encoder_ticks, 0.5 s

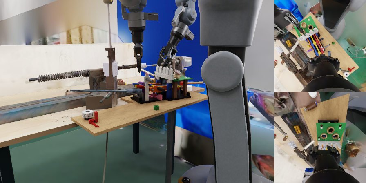R joints -116 -70 38 135 -74 -18 -19, 312 -89 160, 31 42 -86, -82 58 -1, 48. L joints -20 -47 66 -115 9 9 76, 349 76 164, -1 -10 -99, -44 89 -9, 0. Camera -71 926 307, 44 -86 -25, -89 -45 0
733,1251,2483,3584,1202,1841,1830,48,1823,1514,2797,740,2151,2153,2911,0

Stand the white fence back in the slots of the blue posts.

704,1255,2486,3572,1185,1837,1815,2,1823,1514,2797,740,2151,2153,2911,0
